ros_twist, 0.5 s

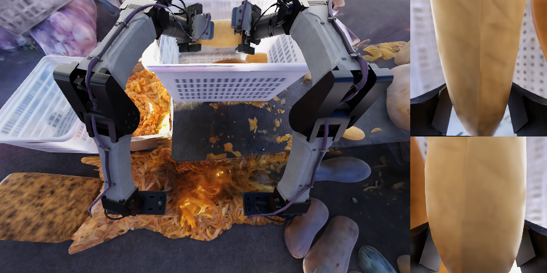R 602 -122 205, 46 73 -51, 73 2 68, 78. L 608 41 201, 51 -67 -54, -70 4 -71, 70. Camera 74 1 564, 32 0 -95, 1 -100 0

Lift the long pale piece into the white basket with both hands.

right_twist: {linear: {x: 0.001, y: 0.001, z: 0.001}, angular: {x: 0.00, y: 0.00, z: 0.00}}
right_gripper: {position: 0.071}
left_twist: {linear: {x: 0.005, y: 0.006, z: 0.000}, angular: {x: 0.00, y: 0.00, z: 0.02}}
left_gripper: {position: 0.064}
